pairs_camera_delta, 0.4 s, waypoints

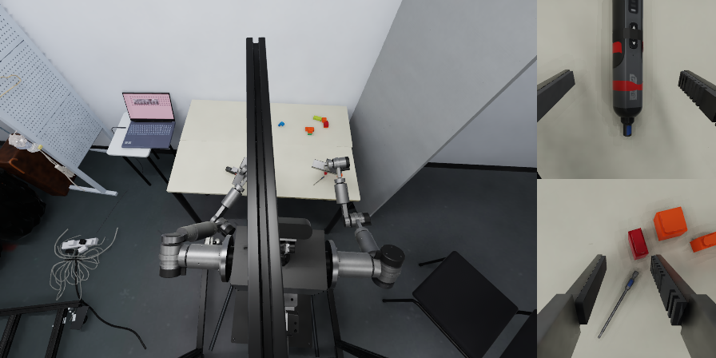R 342 -57 1467, 15 4 99, 94 30 -16, 35. L -172 -32 1470, -17 4 98, 41 -91 11, 83. Camera 1338, 0 -48 -87

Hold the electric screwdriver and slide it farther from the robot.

R: position x=+2 y=+1 z=+2 rotation rx=+0.0 ry=-0.1 rz=-0.2 grip=+1 | L: position x=+4 y=+3 z=+24 rotation rx=+0.1 ry=-0.1 rz=+0.1 grip=-38
